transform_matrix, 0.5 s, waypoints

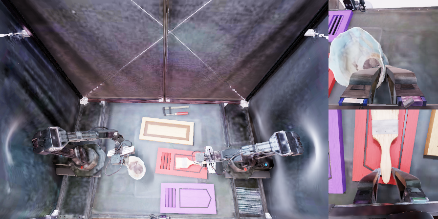R -5 -235 38, -1 42 -91, 100 4 1, 27. L -30 217 103, -60 -22 -77, -15 98 -16, 5. Camera -217 4 1241, 43 0 -90, 1 -100 1
right matrix: -0.036 0.999 -0.011 -0.005 0.905 0.037 0.424 -0.235 0.425 0.006 -0.905 0.038; gripper: 0.027
left matrix: -0.782 -0.154 -0.604 -0.030 -0.023 0.975 -0.219 0.217 0.623 -0.158 -0.767 0.103; gripper: 0.005

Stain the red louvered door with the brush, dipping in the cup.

right matrix: -0.024 1.000 -0.009 -0.005 0.907 0.026 0.420 -0.242 0.420 0.002 -0.908 0.035; gripper: 0.016
left matrix: -0.783 -0.155 -0.603 -0.031 -0.024 0.975 -0.220 0.217 0.622 -0.158 -0.767 0.104; gripper: 0.003
